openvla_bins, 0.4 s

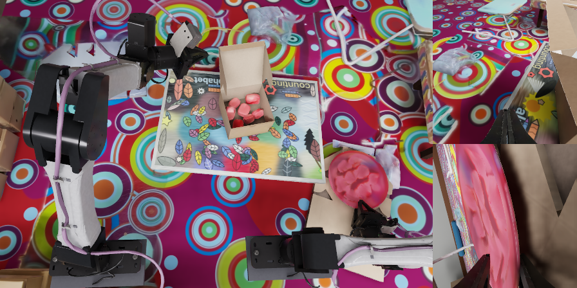R 477 206 925, 6 -64 77, -11 76 64, 22. L -37 -244 758, 83 -23 50, 42 85 -32, 0. Camera 944, 7 -37 -93

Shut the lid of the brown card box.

128 128 128 128 128 128 64 128 128 128 128 128 128 0
